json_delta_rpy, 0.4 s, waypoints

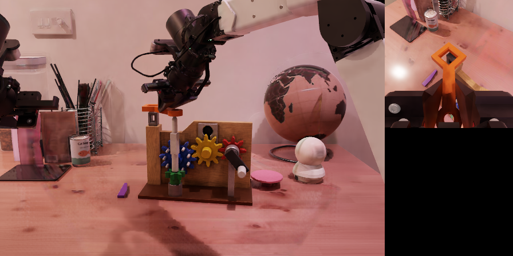R 432 57 210, 53 44 -72, 63 -78 -1, 18. L 241 282 215, 82 1 -58, -1 100 0, 29. Camera -338 -16 350, 97 1 -23, 2 -100 0

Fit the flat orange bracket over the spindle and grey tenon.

{"right": {"position": {"x": 10.5, "y": 3.9, "z": 2.9}, "rotation": {"roll": 0.5, "pitch": -1.4, "yaw": -0.4}, "grip": 0.00}, "left": {"position": {"x": -0.1, "y": 0.1, "z": 0.2}, "grip": 0.34}}
